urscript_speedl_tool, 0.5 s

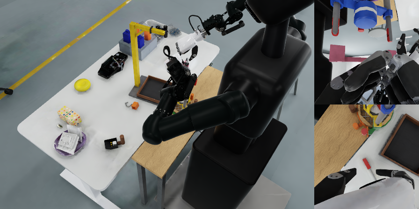R 155 941 1050, 0 98 -22, -100 -2 -10, 33, tips -15 117 192, -16 176 201, -26 128 150, -48 134 143, -69 139 137. L 140 836 888, 76 51 41, -47 -2 88, 19, tips 57 135 191, 60 177 200, 60 135 146, 80 139 136, 101 145 128. Camera 1143, 0 78 62, 100 0 0

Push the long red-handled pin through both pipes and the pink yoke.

speedl(in_tool([-0.024, -0.001, 0.055, 0.03, -0.07, -0.18]), a=5) # right
rq_move(172) # right
set_thumb([0.000, 0.000, 0.000]) # right
set_index([0.000, 0.000, 0.000]) # right
set_middle([0.000, 0.000, 0.000]) # right
set_ring([0.000, 0.000, 0.000]) # right
set_little([0.000, 0.000, 0.000]) # right
speedl(in_tool([0.000, 0.000, 0.000, 0.00, 0.00, 0.00]), a=5) # left
rq_move(255) # left
set_thumb([0.000, 0.000, 0.000]) # left
set_index([0.000, 0.000, 0.000]) # left
set_middle([0.000, 0.000, 0.000]) # left
set_ring([0.000, 0.000, 0.000]) # left
set_little([0.000, 0.000, 0.000]) # left
